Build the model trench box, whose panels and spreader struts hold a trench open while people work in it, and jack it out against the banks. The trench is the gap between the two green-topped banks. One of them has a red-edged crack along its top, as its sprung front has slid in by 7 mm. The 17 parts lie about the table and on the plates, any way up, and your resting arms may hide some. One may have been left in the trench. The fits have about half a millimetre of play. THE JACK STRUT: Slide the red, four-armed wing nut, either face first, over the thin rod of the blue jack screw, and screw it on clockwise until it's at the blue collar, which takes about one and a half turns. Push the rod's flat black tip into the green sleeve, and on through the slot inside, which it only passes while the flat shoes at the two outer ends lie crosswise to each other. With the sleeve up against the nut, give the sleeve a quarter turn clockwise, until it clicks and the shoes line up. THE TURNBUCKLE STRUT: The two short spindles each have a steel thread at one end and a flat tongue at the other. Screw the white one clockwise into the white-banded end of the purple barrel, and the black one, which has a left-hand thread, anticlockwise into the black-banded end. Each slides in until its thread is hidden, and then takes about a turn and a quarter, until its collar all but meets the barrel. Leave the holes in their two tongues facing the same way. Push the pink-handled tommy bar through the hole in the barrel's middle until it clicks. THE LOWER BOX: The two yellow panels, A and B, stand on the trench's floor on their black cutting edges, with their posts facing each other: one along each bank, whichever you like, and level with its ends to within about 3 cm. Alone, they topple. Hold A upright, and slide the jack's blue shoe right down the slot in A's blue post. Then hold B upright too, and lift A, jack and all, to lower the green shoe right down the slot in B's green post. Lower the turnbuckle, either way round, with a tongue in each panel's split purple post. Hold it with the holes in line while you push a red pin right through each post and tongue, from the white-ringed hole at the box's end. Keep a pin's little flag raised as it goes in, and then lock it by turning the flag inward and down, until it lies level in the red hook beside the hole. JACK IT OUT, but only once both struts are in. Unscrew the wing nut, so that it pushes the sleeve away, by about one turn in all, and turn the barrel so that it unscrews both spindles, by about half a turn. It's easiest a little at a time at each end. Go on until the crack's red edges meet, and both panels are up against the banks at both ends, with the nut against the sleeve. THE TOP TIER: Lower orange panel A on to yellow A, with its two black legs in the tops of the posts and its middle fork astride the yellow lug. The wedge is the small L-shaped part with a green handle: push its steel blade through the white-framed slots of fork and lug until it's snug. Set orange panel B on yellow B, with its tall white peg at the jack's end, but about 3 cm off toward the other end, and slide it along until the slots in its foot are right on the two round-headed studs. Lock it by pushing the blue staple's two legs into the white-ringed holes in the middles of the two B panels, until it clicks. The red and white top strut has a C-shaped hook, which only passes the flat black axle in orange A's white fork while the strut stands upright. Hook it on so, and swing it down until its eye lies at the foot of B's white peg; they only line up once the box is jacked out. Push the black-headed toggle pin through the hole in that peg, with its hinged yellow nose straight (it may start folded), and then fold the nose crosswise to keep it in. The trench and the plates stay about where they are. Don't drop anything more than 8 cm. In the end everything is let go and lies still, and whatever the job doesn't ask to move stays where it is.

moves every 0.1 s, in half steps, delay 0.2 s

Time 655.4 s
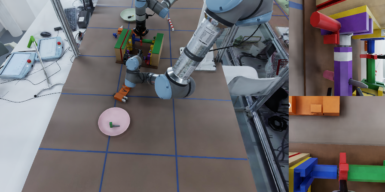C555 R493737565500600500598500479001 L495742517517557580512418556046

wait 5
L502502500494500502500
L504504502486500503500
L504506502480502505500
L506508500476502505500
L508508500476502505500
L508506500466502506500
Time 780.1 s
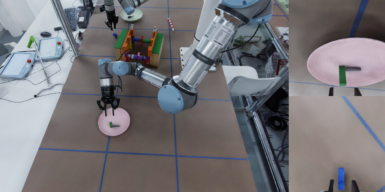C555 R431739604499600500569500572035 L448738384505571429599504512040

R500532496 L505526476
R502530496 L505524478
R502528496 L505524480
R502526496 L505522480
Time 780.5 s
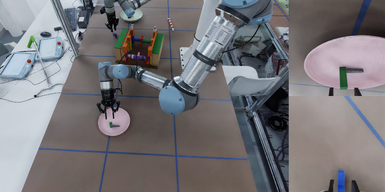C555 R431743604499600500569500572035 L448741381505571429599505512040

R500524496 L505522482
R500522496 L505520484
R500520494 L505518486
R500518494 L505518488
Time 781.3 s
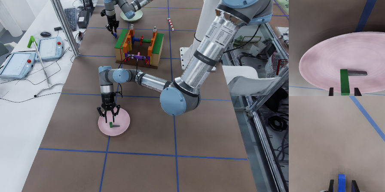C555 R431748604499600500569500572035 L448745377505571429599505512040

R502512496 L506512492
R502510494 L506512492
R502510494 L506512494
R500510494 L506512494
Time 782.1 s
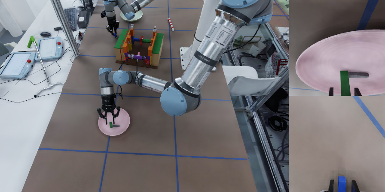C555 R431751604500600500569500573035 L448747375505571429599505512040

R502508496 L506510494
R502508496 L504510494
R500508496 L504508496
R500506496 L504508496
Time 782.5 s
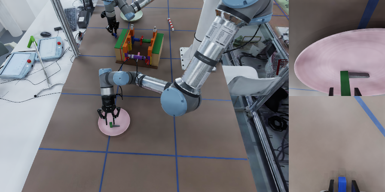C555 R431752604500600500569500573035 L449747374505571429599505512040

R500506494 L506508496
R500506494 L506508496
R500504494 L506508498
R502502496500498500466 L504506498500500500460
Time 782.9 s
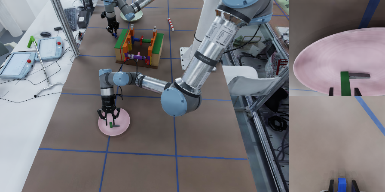C555 R431752604500600500569500573035 L449748374505571429599505512040

R502502496500498500466 L504504500500500500460
R502500496500498500466 L502504500500500500460
R502500496
R500500496500500500476 L502502500500500500468
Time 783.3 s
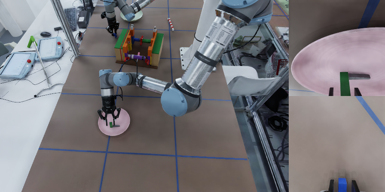C555 R431753604500600500568500573029 L449748374505571429599505512036

R500500498500500500486 L502500500500500500482
R500500498498500500486 L502500500500500498483
R500500500500500500486 L502500500500500498483
hold
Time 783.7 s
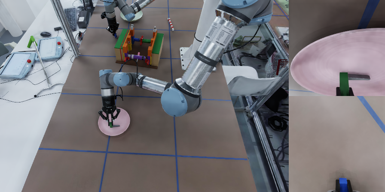C555 R431753603500600500568500573015 L449748374505571429599505512017

hold
hold
hold
hold
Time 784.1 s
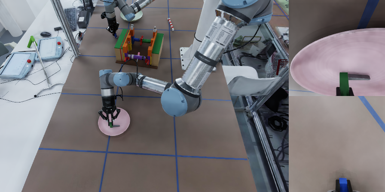C555 R431753603500600500568500573015 L449748374505571429599504512017

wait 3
R500490500 L500490500
R500480500 L500480500
R500452500 L500452500
R498428502 L498426500
R498434504 L500424508502498508490
R498450502 L503434518505496514490
R500470502 L503446528507494520490
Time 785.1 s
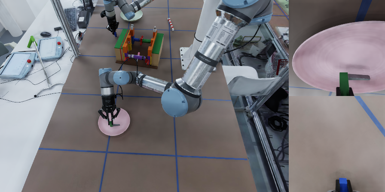C555 R431748603500600500568500573015 L449744374506570429599504512017

R500484502 L503462524507494518490
R500492502 L503470528507494518490
R500496504 L503474530507494518490
L506474536509494518490
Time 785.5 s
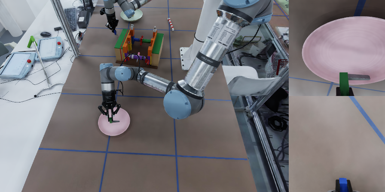C555 R431744603500600500568500573015 L450738376503572431599510514017

L506476540509494520490
L508476544511494520490
L508478542509494518490
L508480542509494518490
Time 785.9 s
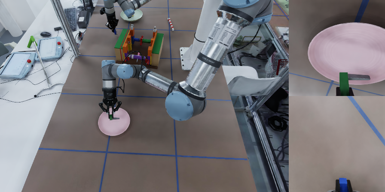C555 R431743603500600500568500573015 L451735380499575433597516517017

L510482544509494518490
L510482546509494518490
L510482548509494518490
L510482548509496518490
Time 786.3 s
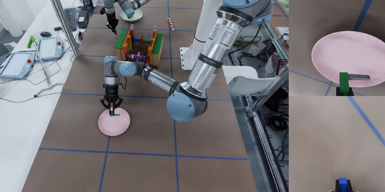C555 R431743603500600500568500573015 L452733384496576436595522520017

L508482548509496518490
L508484544509496516490
L508484544509496514490
L508484546509494514490
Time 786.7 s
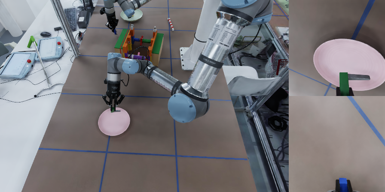C555 R431743603500600500568500573015 L453731390491578438593528523017

L510486546509494514490
L510486548509494514490
L510486548509494514490
L510486550511494514490
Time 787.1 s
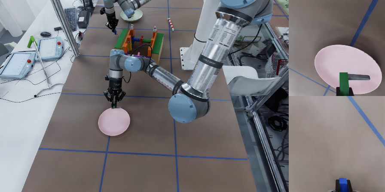C555 R431743603500600500568500573015 L454730396488580441591533526017

L510486550511496516490
L508486544509496514490
L510488544509496514490
L510488544509496512490
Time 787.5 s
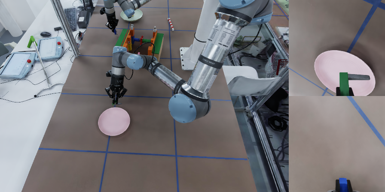C555 R431743603500600500568500573015 L456728401485581444588537530017

L510488546509496512490
L510488548509494512490
L510488550509494512490
L510488550509494514490
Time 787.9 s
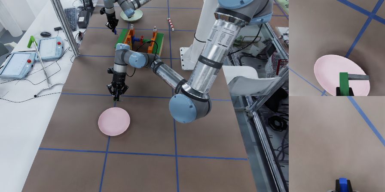C555 R431743603500600500568500573015 L457727406482582446586540533017

L510488552509494514490
L508488548509496512490
L508488548509496512490
L508490548509496512490
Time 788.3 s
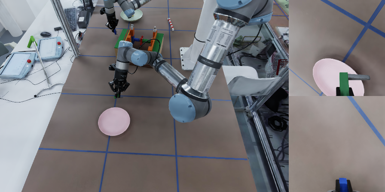C555 R431744603500600500568500573015 L459726412479583449582544537017

L508490550509496512490
L508490552511496512490
L508488552511496512490
L508488554511496512490
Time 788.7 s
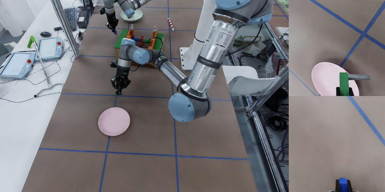C555 R431744603500600500568500573014 L460726417476584451579546540017

L510488554511496512490
L508490550508496510490
L508490548508496510490
L508490548508496510490
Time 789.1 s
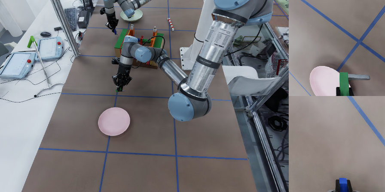C555 R431743603500600500568500573014 L461725422473585454577548543017

L510490550508496510490
L510490552508494510490
L510490552511494512490
L510490554511494512490
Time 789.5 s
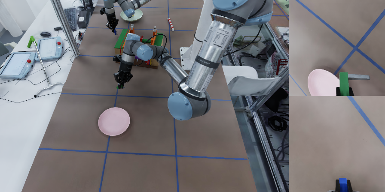C555 R431743603500600500568500573014 L462724428471585456574549546017

L510490552511496512490
L508492550508496510490
L508492550508496510490
L508492550508496510490
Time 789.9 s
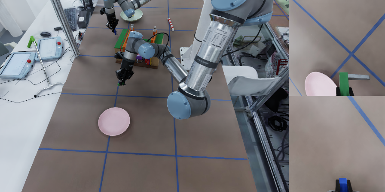C555 R431743603500600500568500573014 L464724433468585459571550550017

L508492550510496510490
L508492552510496510490
L510490552510496510490
L510490552510496510490
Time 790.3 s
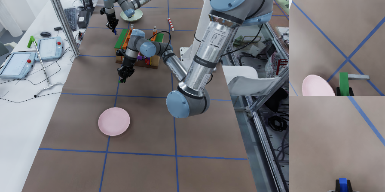C555 R431743603500600500568500573014 L465723439466585461568551553017

L510490554510496510490
L508492550510496510490
L508492550510496510490
L508492550510494508490
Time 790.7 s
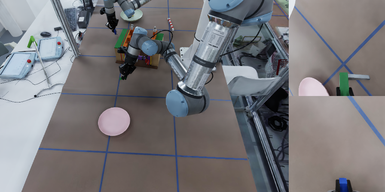C555 R431743603500600500568500573014 L466723445463586464565552556017

L508492550510494508490
L508492552510494508490
L508492552510496510490
L510492552510496510490
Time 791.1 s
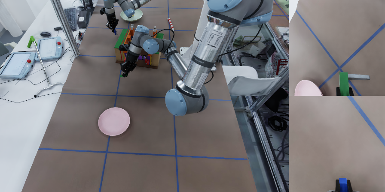C555 R431743603500600500568500573014 L467722450461586466562551559017

L510492554510496510490
L508492550510496510490
L508492550510496510490
L508494550510496508490
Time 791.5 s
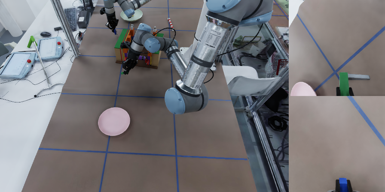C555 R431743603500600500568500573014 L469722456459586469559551563017

L508494550510496508490
L508494552512496507490
L508494552512494509490
L508494552512494509490
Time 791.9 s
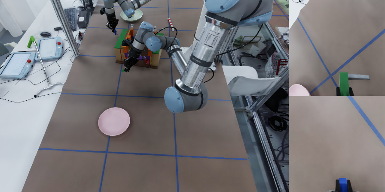C555 R431743603500600500568500573014 L470722462456586472556550566017

L510492552512494509490
L508492548510496508490
L508494550510496508490
L508494550510496508490
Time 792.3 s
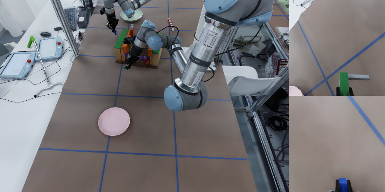C555 R431743603500600500568500573014 L471721468454585475552549570017

L508494552512496507490
L508496552512494507490
L508496552512494507490
L508496552512494507490
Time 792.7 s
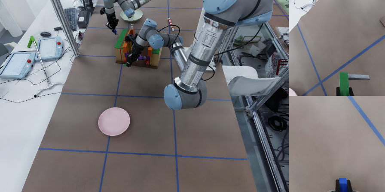C555 R431743603500600500568500573014 L473721474452585478549547573017

L508496552512494509490
L508496548510496508490
L506496548510496508490
L506496548512496507490
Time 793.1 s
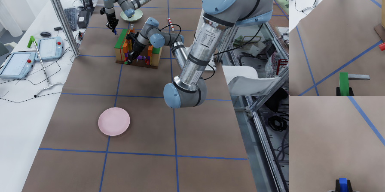C555 R431743603500600500568500573014 L474721479450584481546545577017

L506496550512496507490
L506496550514494507490
L508496552514494507490
L508496552514494507490
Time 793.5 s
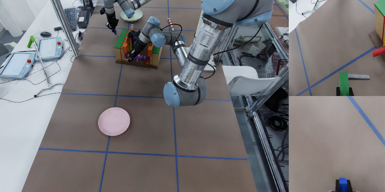C555 R431743603500600500568500573014 L475721485448584484543542579017

L508498552512494507490
L506498548512496507490
L506498548512496507490
L506498548512496507490
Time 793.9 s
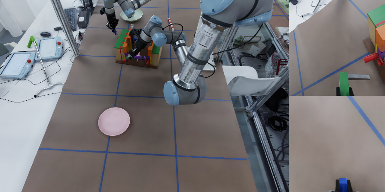C555 R431743603500600500568500573014 L476721491446583487540539583017

L506498550514494507490
L506498552514494507490
L506498552516494507490
L506498552516494507490
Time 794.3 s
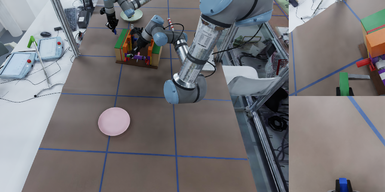C555 R431743603500600500568500573015 L477721496444582490538536585017

L506498552516494507490
L504496544512494507490
L504498546514494507490
L504498546514494507490
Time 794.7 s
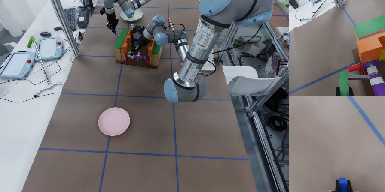C555 R431743603500600500568500573015 L478721502442581494535532588017

L504498548516494507490
L504498550518494507490
L502498552518494507490
L502500552518494507490
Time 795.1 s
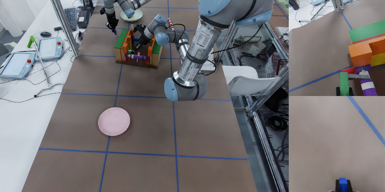C555 R431743603500600500568500573015 L479721507439579497531527591017

L502498546516496507490
L502500546516496507490
L502500546518494507490
L500500548520494507490
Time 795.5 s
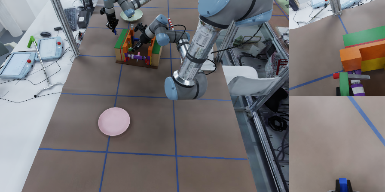C555 R431743603500600500568500573015 L479722513437578502528521594017

L500500550522494507490
L500500550522494507490
L500500542518494507490
L498500540520494507490
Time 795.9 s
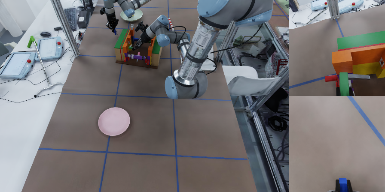C555 R431743603500600500568500573015 L479722519435575506526514596017

L498500538520494507490
L498502538520494505490
L498500534518494505490
L491504526514496503490
